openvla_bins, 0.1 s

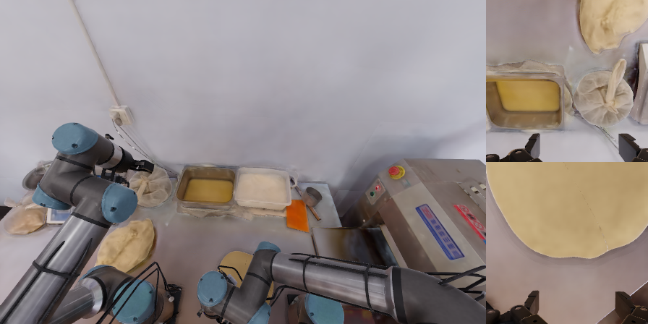R -100 541 724, -7 73 68, 73 50 -47, 88. L -386 31 751, -1 28 96, -100 -5 1, 88. Camera 989, 3 -70 -72

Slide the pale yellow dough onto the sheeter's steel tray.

128 136 139 129 129 127 255 128 128 128 128 128 128 255
